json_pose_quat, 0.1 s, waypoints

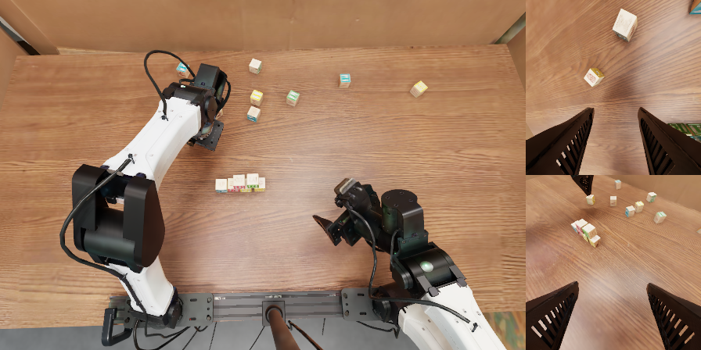R 218 -131 122, 57 51 -64, 66 -75 0, 94. L 412 188 102, 23 24 -94, -28 -91 -30, 56. Camera 66 33 790, 32 -1 -95, -3 -100 0
{"right": {"position": [0.218, -0.131, 0.122], "rotation": [0.150, -0.848, -0.321, -0.395], "gripper": 0.094}, "left": {"position": [0.412, 0.188, 0.102], "rotation": [0.138, -0.973, 0.156, -0.098], "gripper": 0.056}}

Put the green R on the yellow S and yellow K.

{"right": {"rotation": [0.148, -0.850, -0.321, -0.390]}, "left": {"position": [0.431, 0.212, 0.104], "rotation": [0.102, -0.981, 0.006, -0.162]}}
